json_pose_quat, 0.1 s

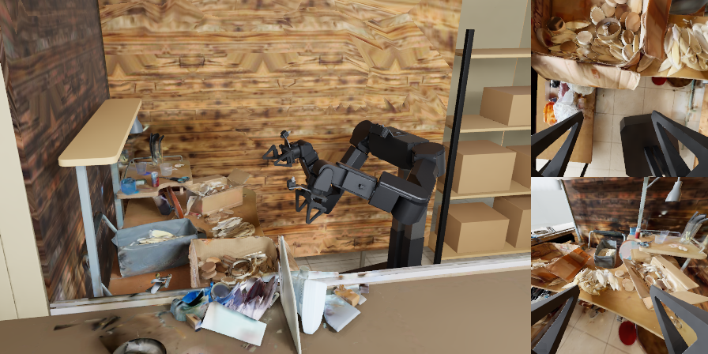R 614 -202 241, 98 8 -20, 9 -100 0, 99. L 688 254 189, 39 -5 -92, -13 -99 0, 99. Base. Camera 1384 1557 864, -37 -86 -34, -92 39 0
{"right": {"position": [0.614, -0.202, 0.241], "rotation": [0.028, -0.775, -0.033, -0.630], "gripper": 0.099}, "left": {"position": [0.688, 0.254, 0.189], "rotation": [0.012, 0.978, -0.062, 0.200], "gripper": 0.099}, "base": [0.000, 0.000, 0.000]}

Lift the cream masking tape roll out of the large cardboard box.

{"right": {"rotation": [0.027, -0.774, -0.032, -0.631]}, "left": {"position": [0.688, 0.253, 0.189], "rotation": [0.012, 0.978, -0.063, 0.201]}, "base": [0.010, 0.001, 0.000]}
